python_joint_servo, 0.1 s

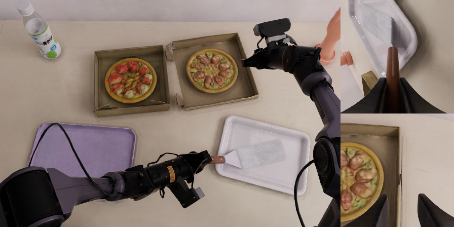R joints 6 121 -91 9 32 -18, 533 -236 143, 58 14 -80, 27 -96 3, 31. L joints -61 107 -43 2 -25 98, 234 -78 78, 43 -72 -55, -16 54 -83, 15. Camera 10 -7 874, 41 3 -91, 5 -100 -1
right.servo_j([0.108, 2.117, -1.589, 0.159, 0.560, -0.311])
right.gripper.move(0.031)
left.servo_j([-1.057, 1.865, -0.749, 0.029, -0.434, 1.711])
left.gripper.move(0.015)

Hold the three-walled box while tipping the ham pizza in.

right.gripper.move(0.032)
left.servo_j([-1.059, 1.883, -0.742, 0.024, -0.459, 1.715])
left.gripper.move(0.055)
